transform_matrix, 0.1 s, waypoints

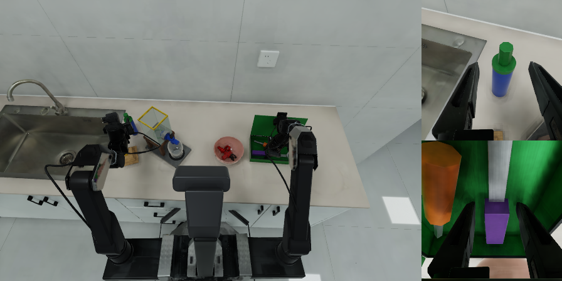R 424 -301 20, 3 26 -96, -100 8 -1, 36. L 482 378 199, 92 26 -29, 28 -96 3, 49. Camera -95 -14 981, 52 -1 -85, 0 -100 1
right matrix: -0.077 -0.997 0.028 0.424 -0.962 0.082 0.262 -0.301 -0.264 -0.007 -0.965 0.020; gripper: 0.036
left matrix: 0.272 0.284 0.919 0.482 0.107 -0.958 0.265 0.378 0.956 0.026 -0.291 0.199; gripper: 0.049

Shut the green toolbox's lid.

right matrix: -0.075 -0.997 0.026 0.422 -0.961 0.079 0.264 -0.301 -0.265 -0.005 -0.964 0.018; gripper: 0.037
left matrix: 0.278 0.292 0.915 0.498 0.100 -0.956 0.274 0.378 0.955 0.015 -0.295 0.188; gripper: 0.050
